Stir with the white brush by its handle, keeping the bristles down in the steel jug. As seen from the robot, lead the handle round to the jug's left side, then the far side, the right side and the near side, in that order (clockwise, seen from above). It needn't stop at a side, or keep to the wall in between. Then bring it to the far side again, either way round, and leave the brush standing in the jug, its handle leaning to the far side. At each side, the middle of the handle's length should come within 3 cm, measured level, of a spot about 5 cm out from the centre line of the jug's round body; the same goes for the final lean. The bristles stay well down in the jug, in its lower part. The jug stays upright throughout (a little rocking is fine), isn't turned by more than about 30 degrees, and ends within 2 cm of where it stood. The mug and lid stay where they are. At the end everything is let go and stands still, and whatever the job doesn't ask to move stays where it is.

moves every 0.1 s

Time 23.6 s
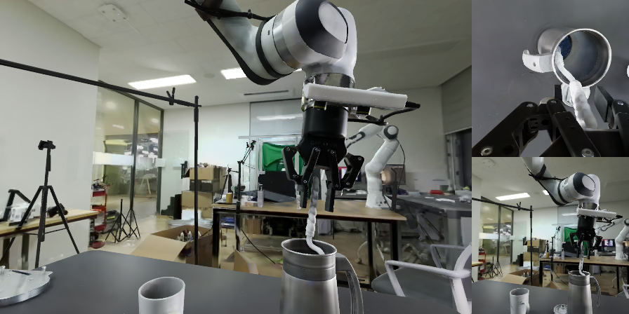C495 R535514347486599494401486508040e451418281

R501483501500500500540
R504465502500500500540
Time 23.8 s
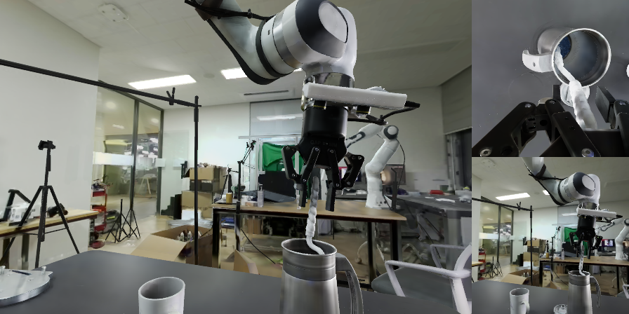C495 R535513347486599494401486508047e451418281

R507444503500500500540
R510430503500500499537
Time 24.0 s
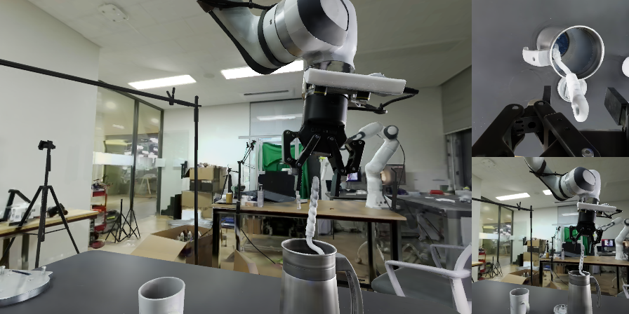C495 R535506349485599494401485508065e451418280

R511430501500500499528
R510436500499500499519
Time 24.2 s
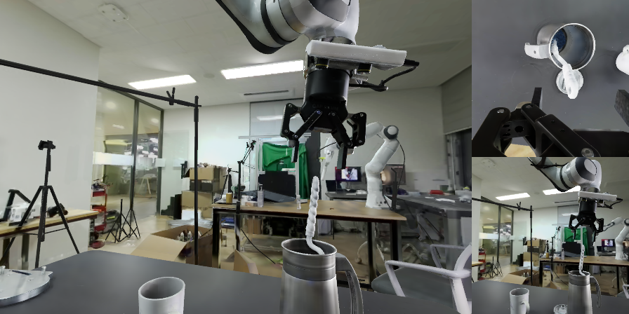C495 R537495349485599495401485508083e452418279

R508459498499500499510
R506479498
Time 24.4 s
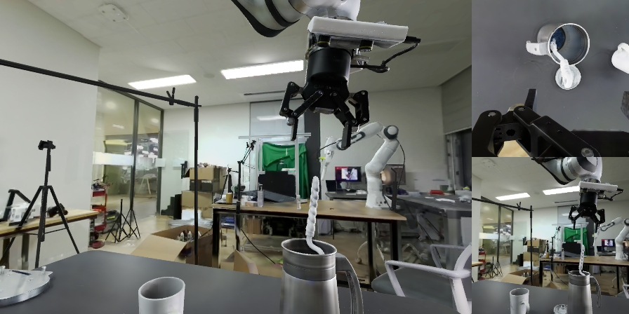C495 R537488349485599496401485508088e452418279

R505495498
R504501498
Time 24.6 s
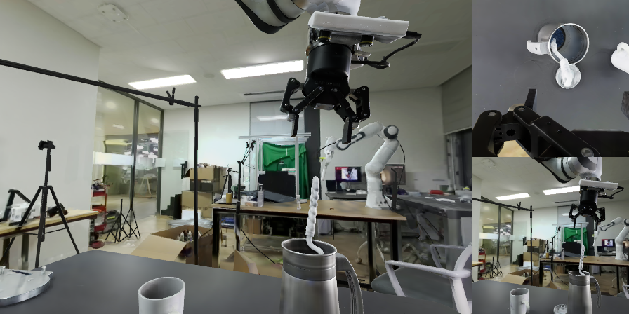C495 R537487349485599496401485508088e452418279

R503502498
R503501499
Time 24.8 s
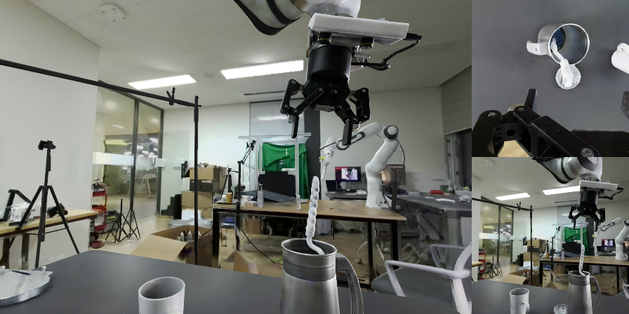C495 R537488349485599496401485508088e452418279

R503499499
R503499499
R503498498
R503499498
R503499498
R503499498
R503499498
R503499498
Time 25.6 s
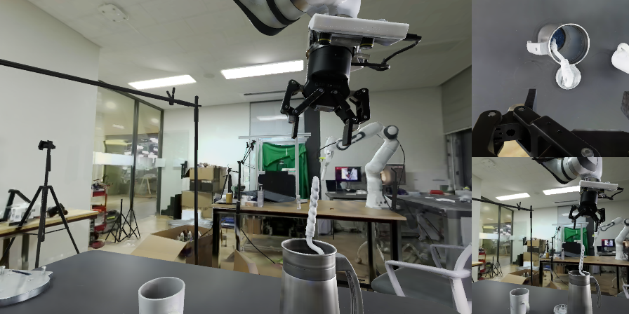C495 R538488349485599495401485508088e453418279

R503499498
R503499498
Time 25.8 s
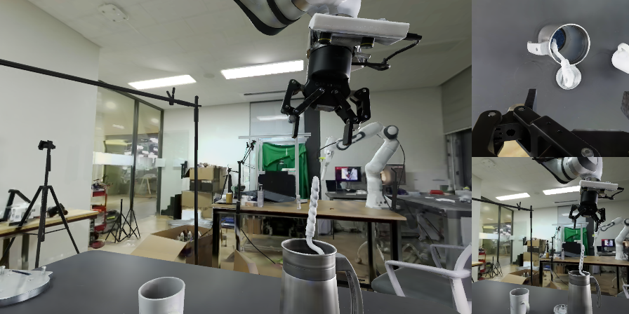C495 R538487349485599495401486508088e453418279

R502499498
hold
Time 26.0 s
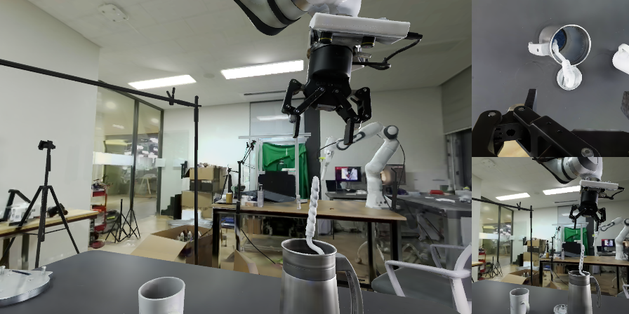C495 R538487349485599495401486508088e453419279

hold
hold
hold
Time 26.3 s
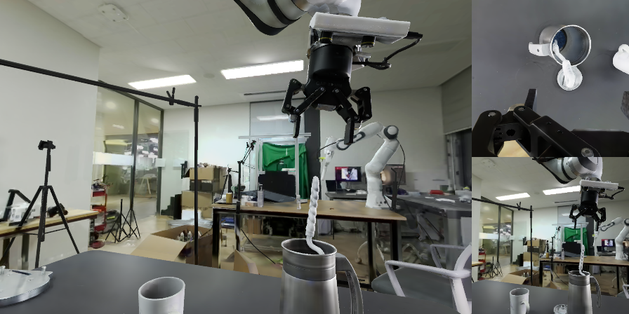C495 R538487349486599495401486508088e453419279

hold
hold
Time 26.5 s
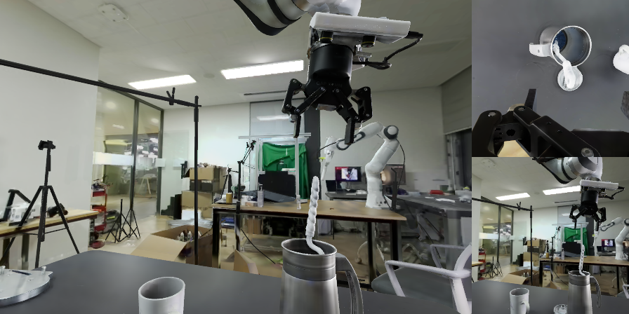C495 R538487349486599494401486508088e453419279

hold
hold
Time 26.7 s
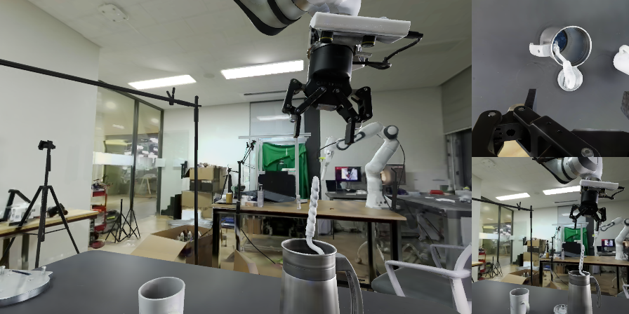C495 R538487349486599494401486508088e453419279

hold
hold
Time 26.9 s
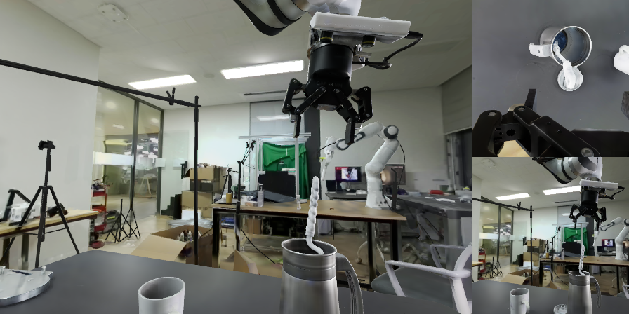C495 R538487349486599494401486508088e453419279

hold
hold
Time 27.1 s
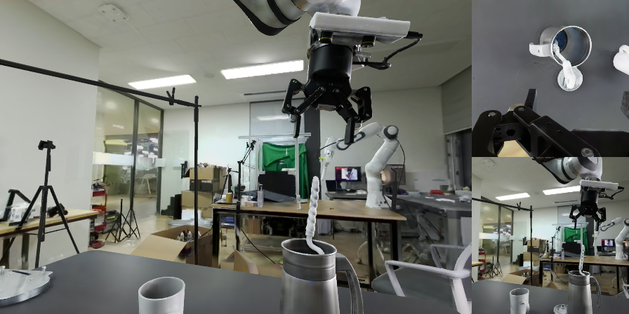C495 R538487349486599494401486508088e453419279

hold
hold
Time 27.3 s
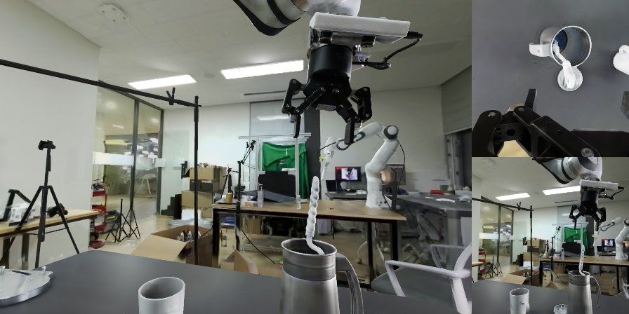C495 R538487349486599494401486508088e453419279

done
